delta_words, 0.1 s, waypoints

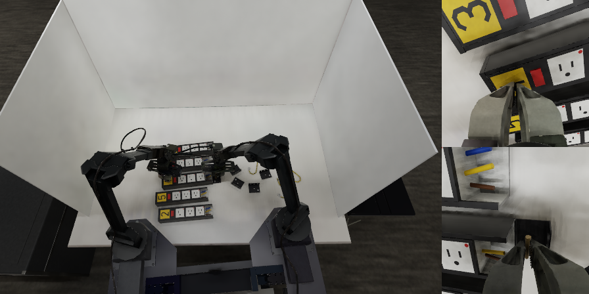R -48 1042 436, -18 98 -4, 98 18 10, 4. L -266 1014 406, -4 99 -16, 97 0 -24, 0. Camera 1071, -2 87 49, 100 2 0

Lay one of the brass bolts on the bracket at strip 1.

R right 2 down 15 near 1 ccw 1 close 4 L left 1 down 5 near 2 tipaway 0
